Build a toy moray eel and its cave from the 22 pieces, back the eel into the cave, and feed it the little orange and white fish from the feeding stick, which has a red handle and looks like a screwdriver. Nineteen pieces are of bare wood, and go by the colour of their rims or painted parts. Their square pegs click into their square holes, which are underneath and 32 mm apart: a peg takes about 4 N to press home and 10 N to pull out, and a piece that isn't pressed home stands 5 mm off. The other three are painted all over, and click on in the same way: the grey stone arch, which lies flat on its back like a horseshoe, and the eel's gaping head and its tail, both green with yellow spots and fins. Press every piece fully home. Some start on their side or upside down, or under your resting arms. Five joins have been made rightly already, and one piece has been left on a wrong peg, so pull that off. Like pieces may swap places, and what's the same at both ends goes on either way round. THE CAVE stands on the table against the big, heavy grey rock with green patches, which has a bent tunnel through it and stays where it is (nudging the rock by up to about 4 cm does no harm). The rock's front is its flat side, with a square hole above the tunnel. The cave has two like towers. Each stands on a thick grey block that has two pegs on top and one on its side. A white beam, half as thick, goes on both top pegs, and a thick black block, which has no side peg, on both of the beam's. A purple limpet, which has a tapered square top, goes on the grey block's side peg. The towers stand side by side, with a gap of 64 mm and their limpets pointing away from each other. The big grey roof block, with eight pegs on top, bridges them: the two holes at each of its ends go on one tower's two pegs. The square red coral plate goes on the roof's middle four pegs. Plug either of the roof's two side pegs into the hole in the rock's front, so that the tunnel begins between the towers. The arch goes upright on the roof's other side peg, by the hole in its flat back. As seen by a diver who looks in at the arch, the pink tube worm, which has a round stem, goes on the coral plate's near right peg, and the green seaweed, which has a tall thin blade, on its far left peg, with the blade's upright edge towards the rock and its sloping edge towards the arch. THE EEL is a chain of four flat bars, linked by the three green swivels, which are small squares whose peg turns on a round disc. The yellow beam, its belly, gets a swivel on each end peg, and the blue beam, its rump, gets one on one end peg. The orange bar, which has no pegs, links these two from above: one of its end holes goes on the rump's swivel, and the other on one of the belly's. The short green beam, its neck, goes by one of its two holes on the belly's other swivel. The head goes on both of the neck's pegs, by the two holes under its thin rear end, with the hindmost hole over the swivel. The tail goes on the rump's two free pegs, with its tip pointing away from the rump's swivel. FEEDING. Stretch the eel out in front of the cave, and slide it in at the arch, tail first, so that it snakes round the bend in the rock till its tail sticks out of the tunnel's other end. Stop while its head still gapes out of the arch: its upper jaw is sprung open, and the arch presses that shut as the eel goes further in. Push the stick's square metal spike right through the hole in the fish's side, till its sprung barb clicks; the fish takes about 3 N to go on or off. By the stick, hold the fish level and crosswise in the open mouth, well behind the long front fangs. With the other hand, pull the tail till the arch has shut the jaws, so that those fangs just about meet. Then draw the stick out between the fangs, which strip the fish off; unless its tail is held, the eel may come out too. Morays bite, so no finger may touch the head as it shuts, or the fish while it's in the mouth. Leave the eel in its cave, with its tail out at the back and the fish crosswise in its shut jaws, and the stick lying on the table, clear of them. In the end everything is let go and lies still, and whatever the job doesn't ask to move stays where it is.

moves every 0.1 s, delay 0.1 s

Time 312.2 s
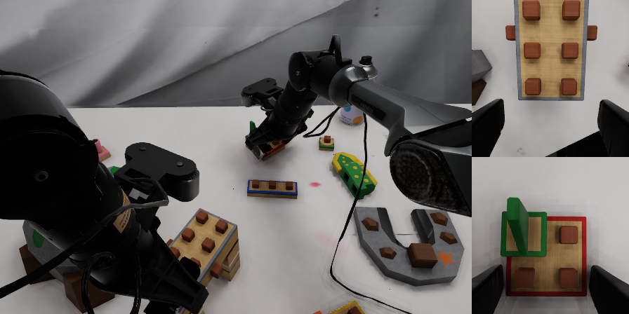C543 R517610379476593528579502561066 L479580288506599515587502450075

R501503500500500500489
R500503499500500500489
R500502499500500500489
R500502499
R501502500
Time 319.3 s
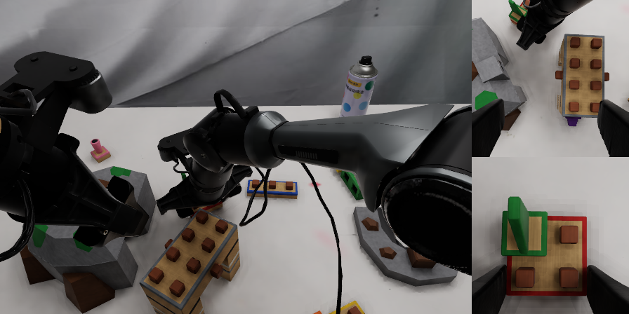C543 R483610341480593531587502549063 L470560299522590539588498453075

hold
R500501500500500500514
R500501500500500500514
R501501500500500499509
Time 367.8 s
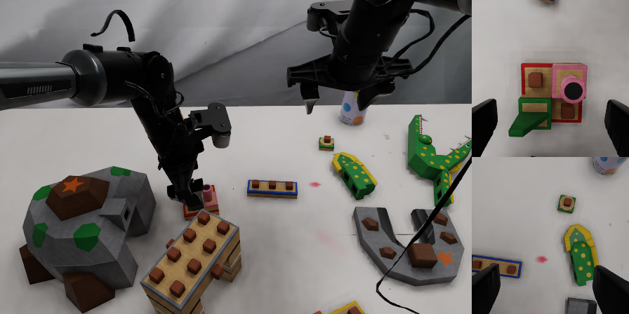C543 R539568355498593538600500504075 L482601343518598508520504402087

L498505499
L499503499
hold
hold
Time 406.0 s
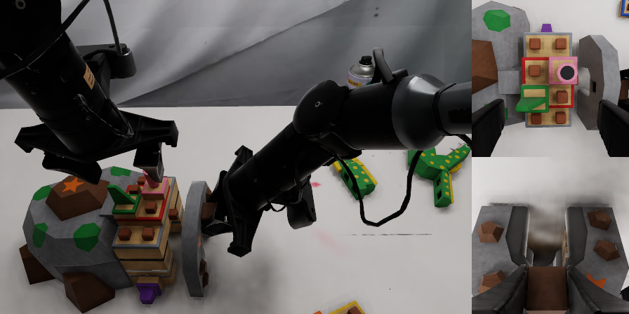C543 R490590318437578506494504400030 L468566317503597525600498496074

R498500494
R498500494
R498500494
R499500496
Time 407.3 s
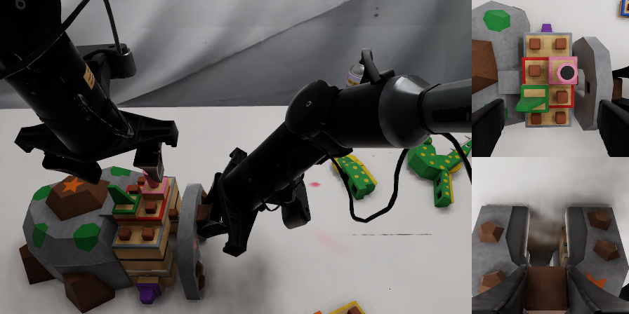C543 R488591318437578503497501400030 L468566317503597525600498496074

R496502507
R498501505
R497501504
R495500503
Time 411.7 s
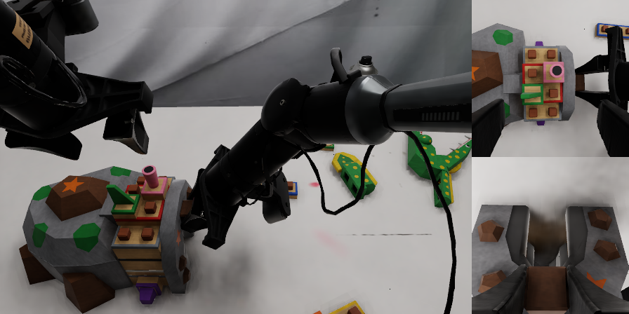C543 R482592321437578503496501400030 L468550315513591540599489494075

R489491495500499503490 L498485498504500498500
R492493496 L499491499503500499500
R495495497500499502490 L499495500
R497496498500500501490 L499498500
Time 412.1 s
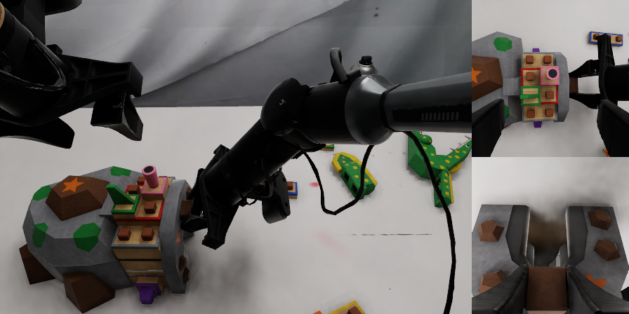C543 R482592321437578503496501400030 L467547315514589542599487494075

R499498499
R499499499
R501500500499500500490
R503501500
R503501500
R502501501
R502501501
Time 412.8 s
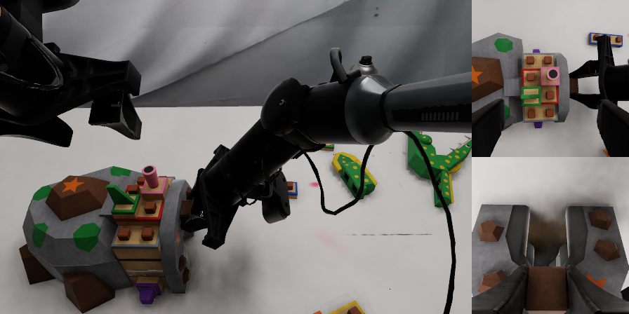C543 R482592321437578503496501400030 L467546314514589543599487494075

R502501501
R502501501
R502501501
R502501501
R502501501
R502500501
R502501501
hold
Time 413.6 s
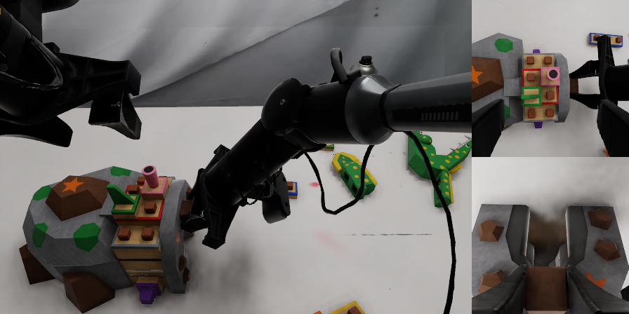C543 R482592321437578503496500400030 L467546314514589543599487494075

hold
hold
R501500500500500499514
R501500500500500499514
R501500500500500499509
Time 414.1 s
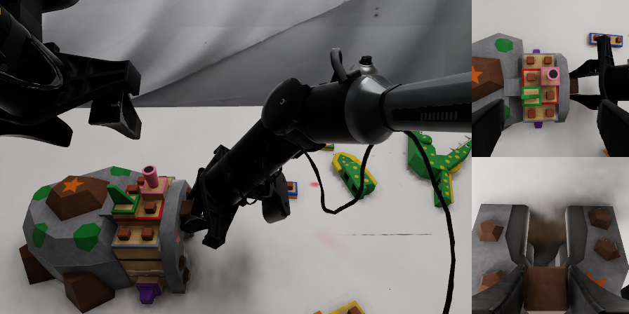C543 R482592321437577502496500400038 L467546314514589543599487494075

R502500501
hold
hold
hold
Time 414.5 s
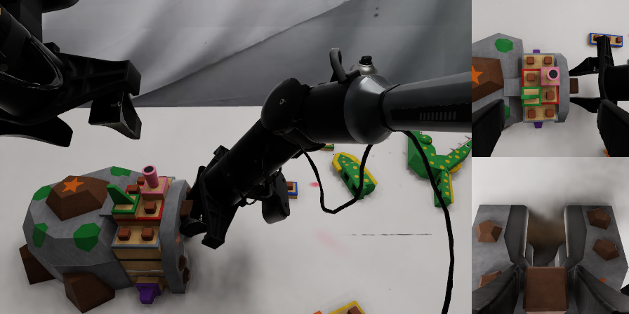C543 R482592320437578502496499400042 L467546315514589543599487494075

hold
hold
hold
hold
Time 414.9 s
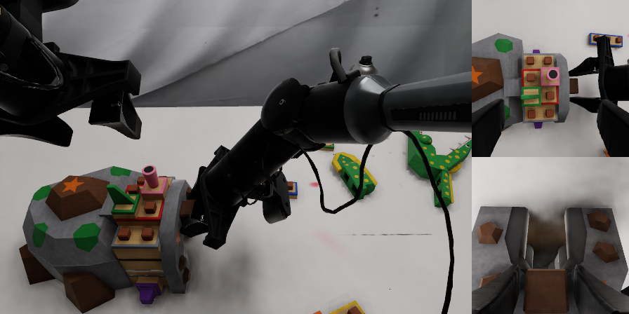C543 R483592320438578502497500400042 L467546315514589543599487494075

R506492500
R511484500
R521476501502499500500
R529471503503498499500
R532482511508494495500
R530495517511490492500
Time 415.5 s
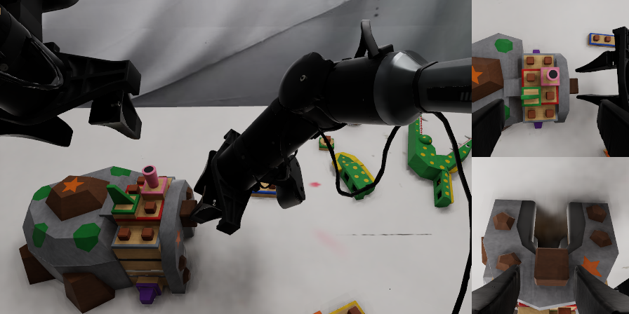C543 R488584322438578504498503400042 L467546315514589543599487494075

R526505522515486490500
R523508526516485490500
R522513527515484489513
R522516527515484488513
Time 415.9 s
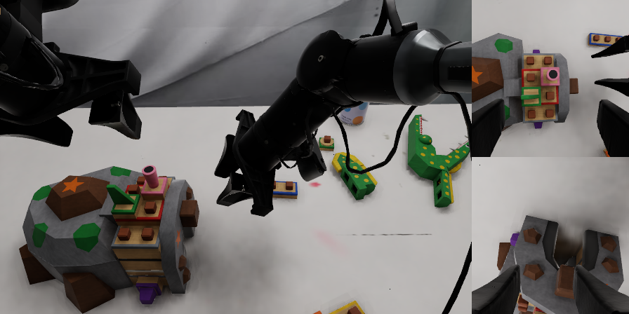C543 R496584329444583508512518402046 L467546315514589543599487494075

R523515527514484488506
R524514528514484488500
R525513528514483487500
R526513528514483487500
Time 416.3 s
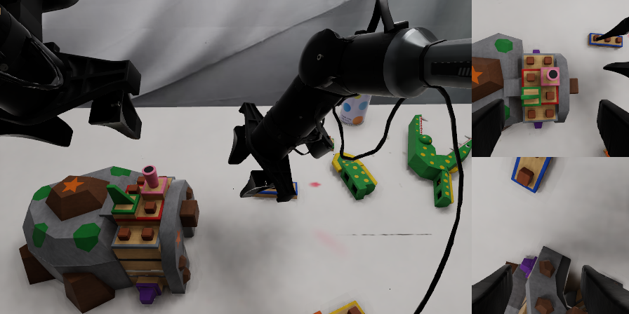C543 R502588338453587513532530410055 L467546315514589543599487494075

R527512528513483487500
R527512528512483486500
R528511529512483486500
R529511528511483485500
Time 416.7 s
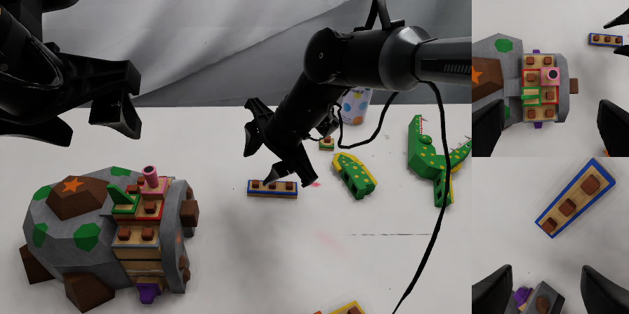C543 R510592347462591518552536423055 L467546315514589543599487494075

R530510528511483485500
R531510528510483485500
R532509528510483484500
R533508528509483484500
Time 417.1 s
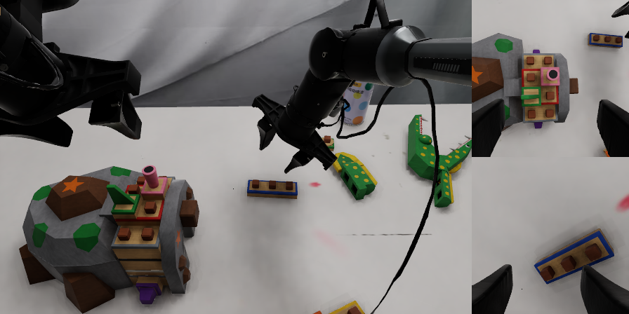C543 R520595357474594524572535440055 L467546315514589543599487494075

R534508528508483483500
R535507528508483483500
R537506527507484482500
R538505527506484482500
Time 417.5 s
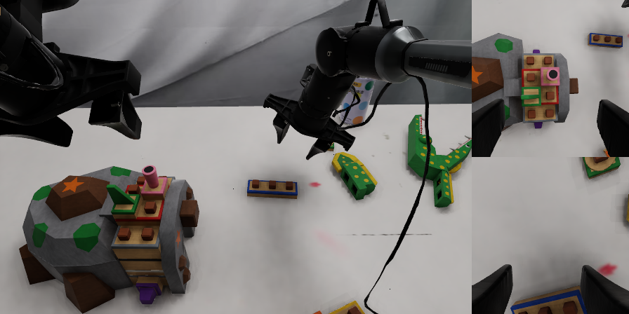C543 R529597365484595528585527456055 L467546315514589543599487494075

R537504526505485482500
R534504523504486483500
R528503518503489486500
R523504514502491489500
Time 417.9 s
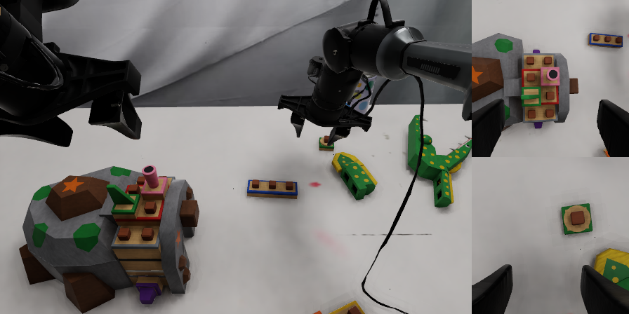C543 R540598374498594533595512473055 L467546315514589543599487494075

R520504512502492491500
R517505511502494492500
R515504510501495493500
R512503509501496495500
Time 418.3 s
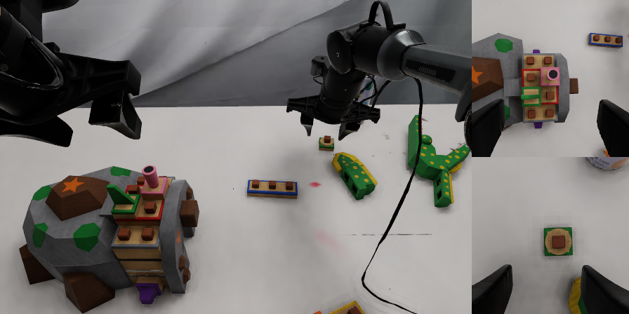C543 R545600378503594534598504479055 L467546315514589543599487494075

R510502506501496496500
R507504505501497497500
R505507505
R504509506
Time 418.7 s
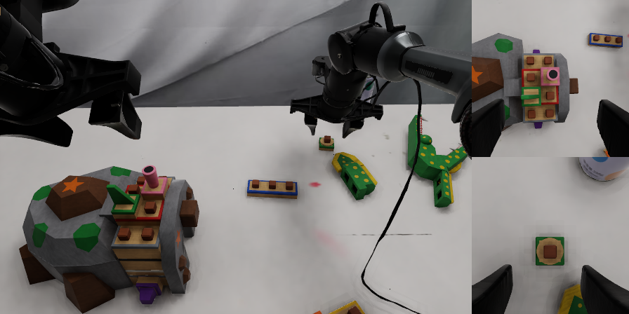C543 R547600379505594535598502482055 L467546315514589543599487494075

R503508507
R503504507
R502501506
R502499505
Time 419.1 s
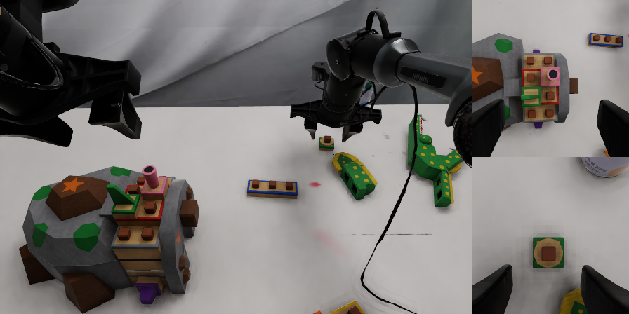C543 R547603379505594534598501482055 L467546315514589543599487494075

R502499505
R502499505
R502499505
R502499504
R501500502
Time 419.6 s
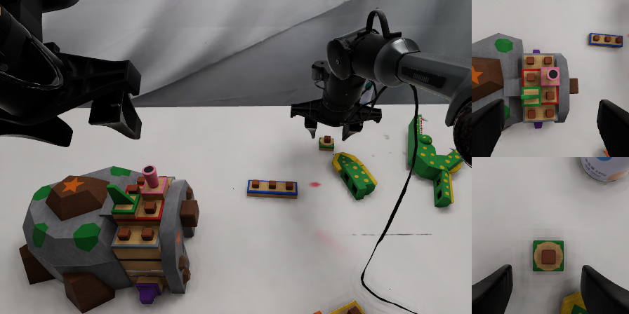C543 R547603380505594535598501483055 L467546315514589543599487494075

hold
hold
hold
hold
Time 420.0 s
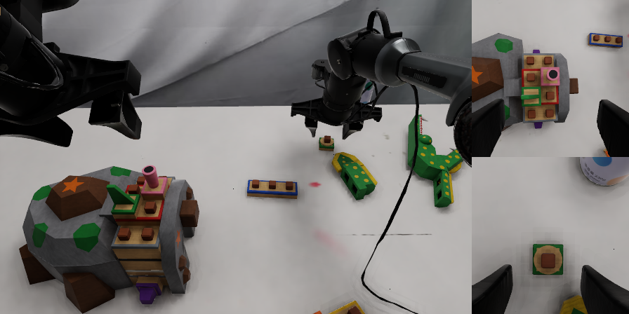C543 R547602380505593536599501483055 L467546315514589543599487494075

R501508502
R501514504
R501513505
R501511505
R501508506
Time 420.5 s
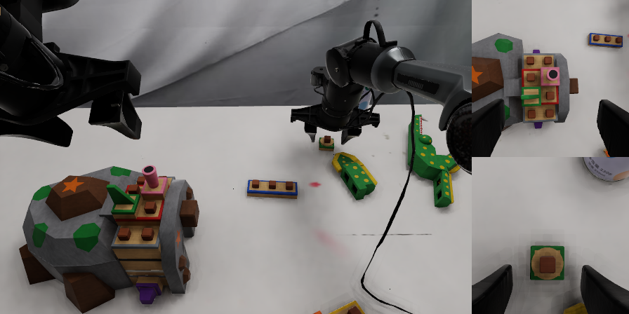C543 R548607381505594535599501483055 L467546315514589543599487494075

R501506506
R501506505
R501506505
R501506505
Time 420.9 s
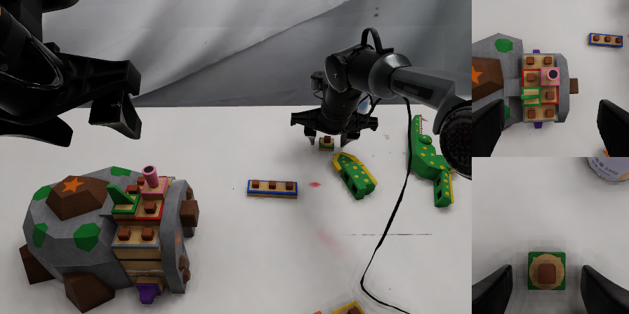C543 R548610382505594535599501483055 L467546315514589543599487494075

R500506505
R500503503501501501491
R500500502501500501491
R500498502501501501495
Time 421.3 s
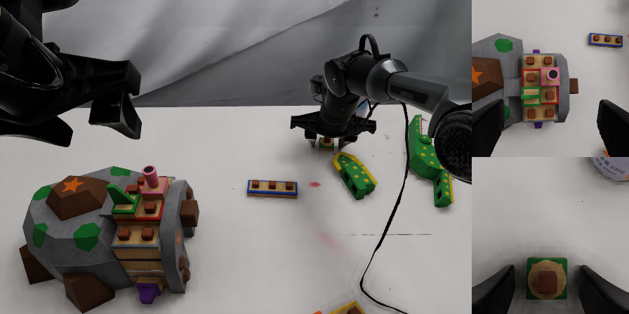C543 R548612383505593535599501483049 L467546315514589543599487494075

hold
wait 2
R500499500500500500491
R500499500500500500491
hold
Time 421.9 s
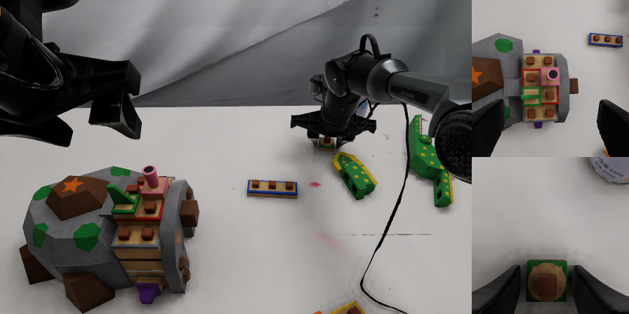C543 R548612384505593536599501483039 L467546315514589543599487494075

hold
hold
hold
R500499500500500500482
R500500500500500500482
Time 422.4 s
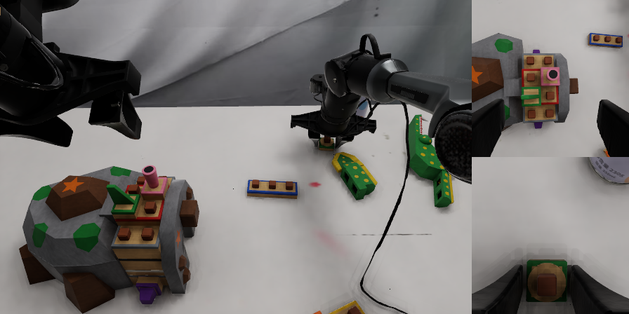C543 R548612384505593536599501483031 L467546315514589543599487494075

R500500500500500500489
R500499500500500500489
R500500500500500500490
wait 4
R500490499
R499480498
R495472493498493499490
R490467489496486499490
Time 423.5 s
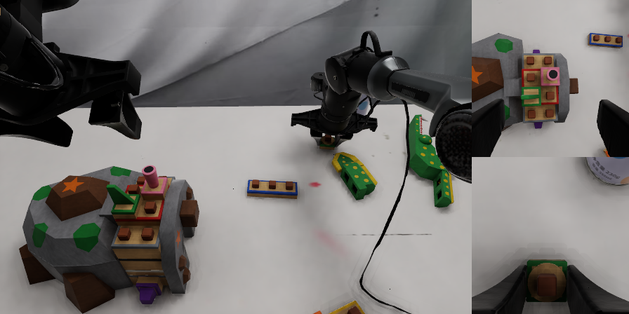C543 R548610383505594535599501483031 L467546315514589543599487494075

R485474484495480499490
R483485481494477499490
R482493479494475499490
R483498477494475498490
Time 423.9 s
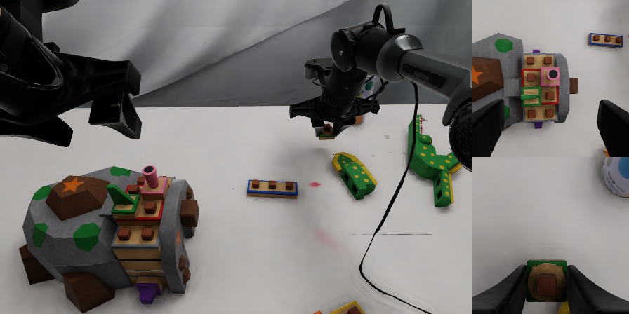C543 R545601379498595531600499507031 L467546315514589543599487494075

R483500476494475499490
R483499477495475499490
R481498477496474500490
R480498477496474500490
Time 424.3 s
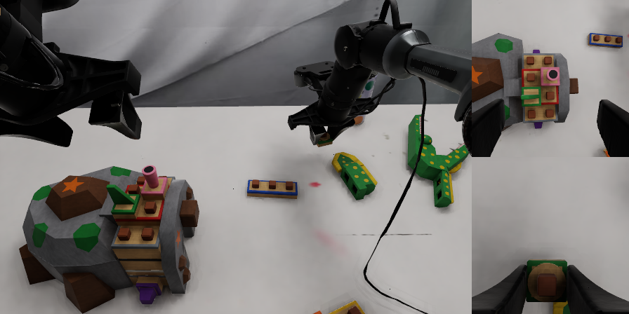C543 R541601373492596525594499533031 L467546315514589543599487494075

R480498477497473500490
R480498477497473501490
R480499476497474501490
R480499476498474502490
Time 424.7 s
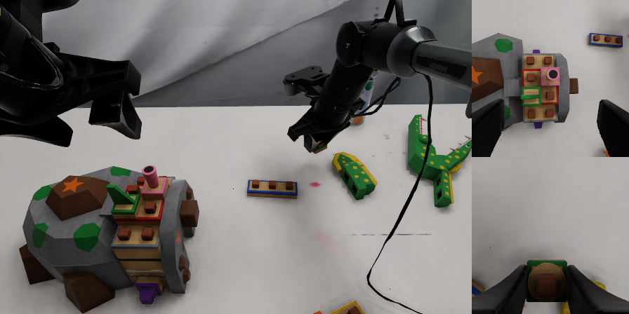C543 R537600367485597520581501558031 L467546315514589543599487494075

R480499476498474502490
R481499476499473502490
R481499477500474503490
R481499477500474503490
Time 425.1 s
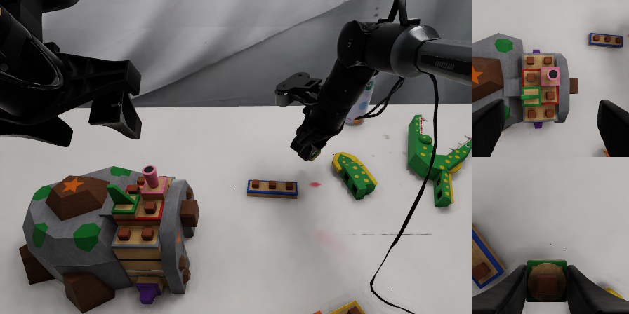C543 R533599362479597514565503576031 L467546315514589543599487494075

R481499477501474504490
R480499477502474504490
R481500477502474504490
R481500479503474504490
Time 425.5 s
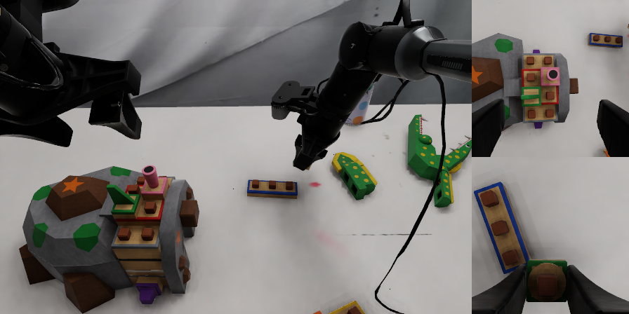C543 R530599356472596508541504591031 L467546315514589543599487494075

R485499485502483504490
R487502487502485504490
R488504488502487503490
R488505488503487503490
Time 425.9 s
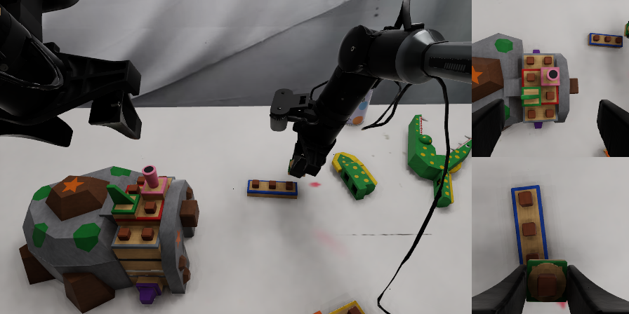C543 R527600351467594504521503598031 L467546315514589543599487494075

R489504490502490503490
R491505492501494502490
R493506495500497502490
R494508495
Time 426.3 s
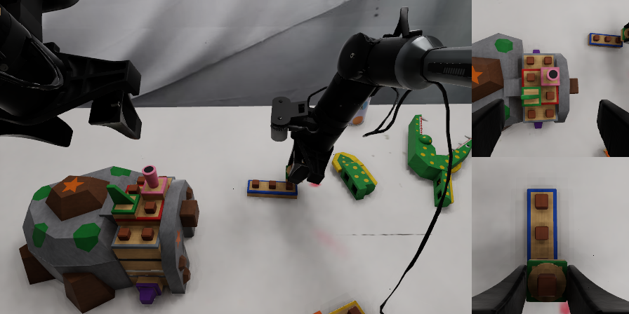C543 R525601350465594503512501599031 L467546315514589543599487494075

R494509495
R495509495
R495507495
R495506495
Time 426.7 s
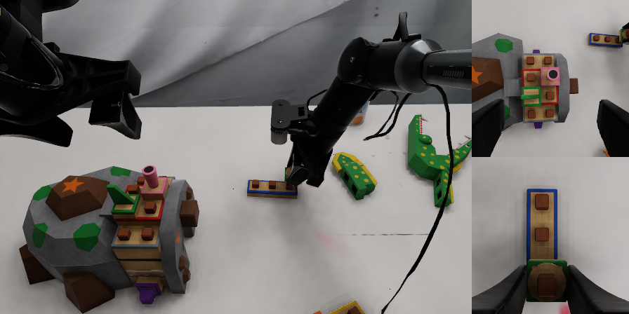C543 R525602350464593504511500599031 L467546315514589543599487494075

R495505495
R495505495
R496505496
R497504497
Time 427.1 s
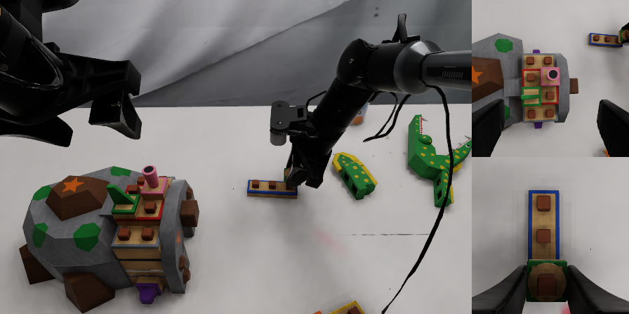C543 R524603349463593503511501599031 L467546315514589543599487494075

R499503498
hold
hold
hold
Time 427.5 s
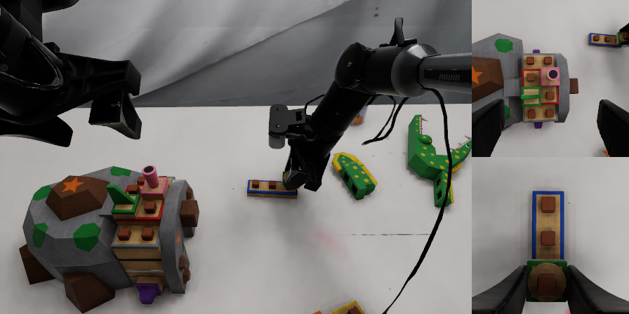C543 R524604348463593502511502599031 L467546315514589543599487494075

hold
R499501500500499500490
R499502500
hold
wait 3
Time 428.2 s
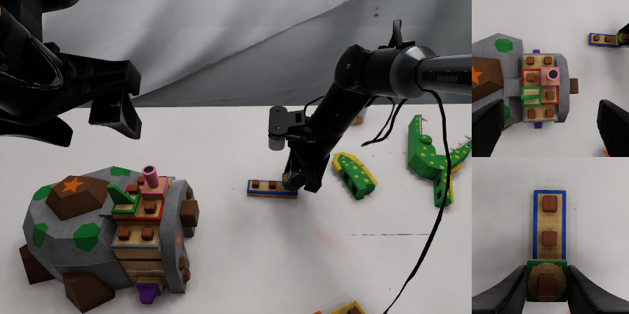C543 R524605348463593502510502599031 L467546315514589543599487494075

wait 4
R499499501
R499499502
R499500502
hold
R500501500
R500501500
R500502500
R500502500
R500503500
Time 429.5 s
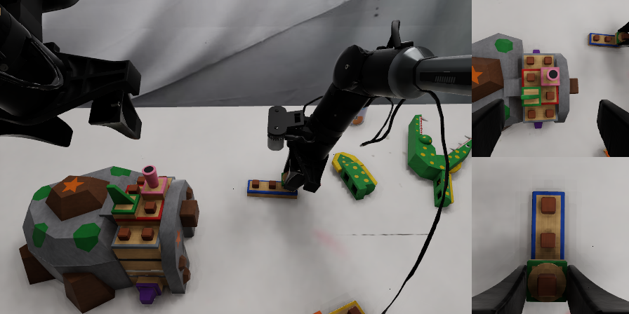C543 R523605349463593502510502600031 L467546315514589543599487494075

R501504499
R501504499
R501505499
R502506499
